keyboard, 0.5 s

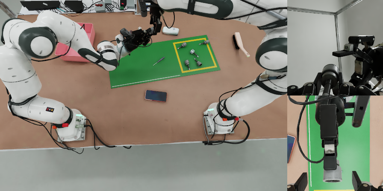R 60 631 602, -9 100 -2, -19 1 98, 76. L 46 653 600, 82 -54 17, -53 -84 -11, 32. Camera 1018, 1 95 31, 100 -1 0

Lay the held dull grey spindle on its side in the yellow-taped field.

R> a8 f5 s1 x1 L> x32
